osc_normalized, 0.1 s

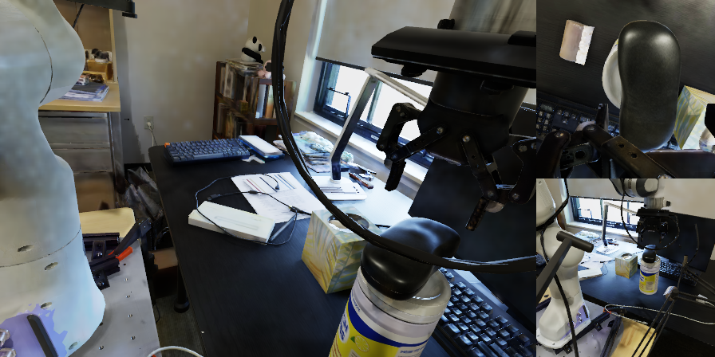R 404 -207 304, 0 -1 -100, -21 98 -1, 88. Camera 85 -369 455, 48 77 -43, 87 -47 14

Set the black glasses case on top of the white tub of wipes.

[0.000, 0.000, 0.000, 0.000, 0.000, 0.000, -1.00]
